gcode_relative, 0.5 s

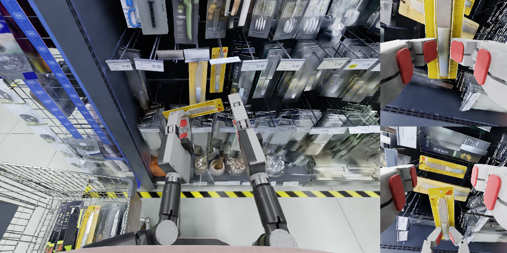R 544 -149 993, 100 6 -6, -4 -23 -97, 106. L 575 49 934, 100 -5 -4, -6 -32 -94, 18. Base. Camera 80 2 1461, 64 2 -77, 1 -100 -2

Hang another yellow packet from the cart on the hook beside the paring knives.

T1 G91 G1 X0.0 Y0.0 Z0.0 A0.0 B0.0 C0.0 S105.8
T2 G91 G1 X8.2 Y-14.4 Z5.0 A4.9 B-1.8 C-1.4 S17.0
M100 (base) 0.0 0.0 -0.1
